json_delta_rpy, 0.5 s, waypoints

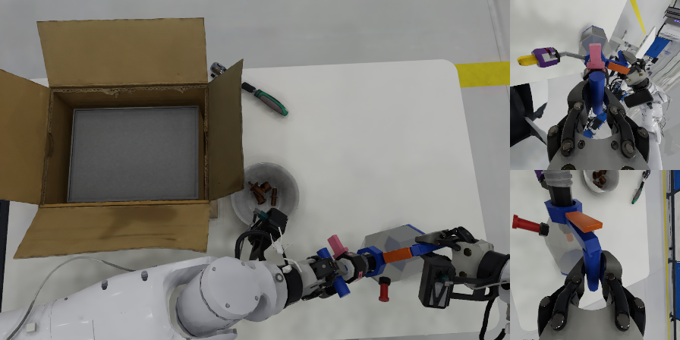R 357 -277 158, 43 59 -68, 88 -14 45, 17. L 318 -117 204, 14 -76 -64, 39 -55 74, 19. Camera 302 16 970, 24 -2 -97, -6 -100 0

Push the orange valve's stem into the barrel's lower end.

{"right": {"position": {"x": -0.6, "y": -0.5, "z": -0.8}, "rotation": {"roll": 0.0, "pitch": -0.1, "yaw": 0.0}, "grip": 0.00}, "left": {"position": {"x": 2.5, "y": -12.8, "z": -10.9}, "rotation": {"roll": -0.7, "pitch": 3.0, "yaw": 3.3}, "grip": 0.00}}
